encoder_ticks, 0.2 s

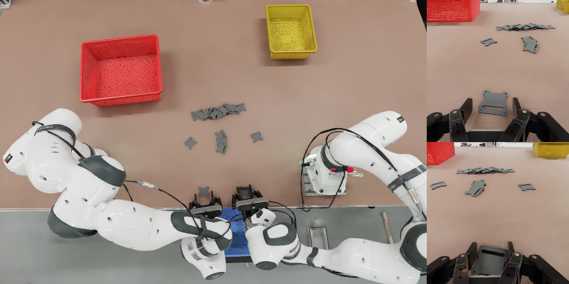R joints 27 -78 118 -132 34 123 105, -122 -160 14, 80 11 -59, 15 -99 1, 51. L joints -133 52 9 -91 30 99 -150, -147 19 16, 81 13 -57, 15 -99 -1, 66. Camera -249 -21 1128, 30 0 -95, -1 -100 0
2353,1165,3388,546,2438,3453,3239,51,540,2645,2152,1008,2393,3180,344,66

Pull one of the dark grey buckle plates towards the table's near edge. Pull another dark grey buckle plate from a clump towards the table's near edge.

2354,1157,3385,550,2429,3444,3244,26,540,2645,2152,1010,2392,3175,345,67
